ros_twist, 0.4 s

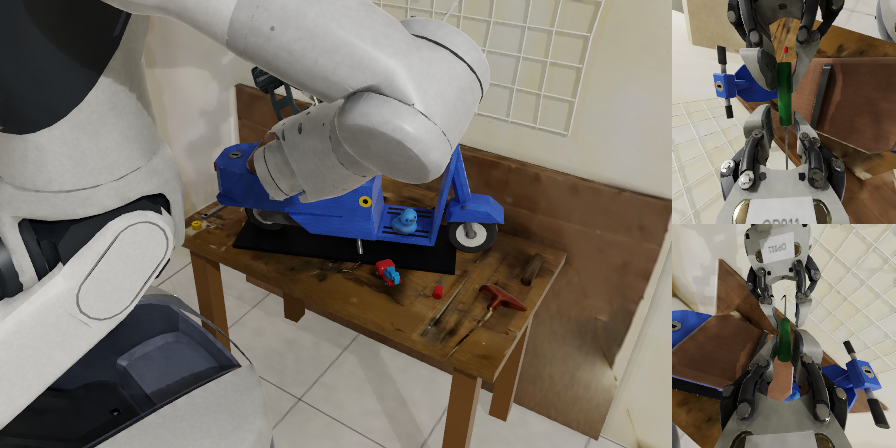R 390 -31 286, 73 68 -8, 62 -60 50, 17. L 424 -5 281, 8 -70 -71, -58 54 -60, 27. Camera -219 -780 684, 54 64 -55, 76 -65 0

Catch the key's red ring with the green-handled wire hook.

right_twist: {linear: {x: 0.000, y: 0.000, z: 0.000}, angular: {x: 0.00, y: 0.00, z: 0.00}}
right_gripper: {position: 0.003}
left_twist: {linear: {x: -0.005, y: 0.038, z: 0.039}, angular: {x: 0.00, y: 0.00, z: 0.00}}
left_gripper: {position: 0.028}
